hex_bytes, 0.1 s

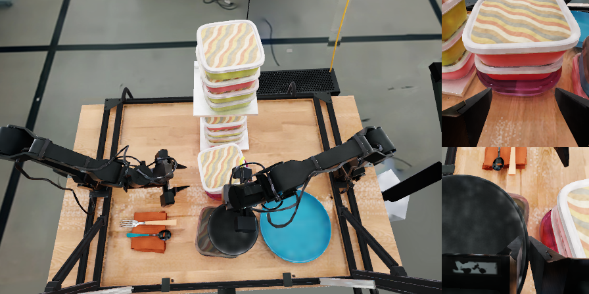R 34 784 137, -50 87 -5, -2 5 100, 5. L -123 840 237, 84 50 19, 21 2 -98, 65. Camera 968, 0 92 38, 100 0 0

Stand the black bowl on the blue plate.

7B780A7D9800800800FFF8008008008008008002DC
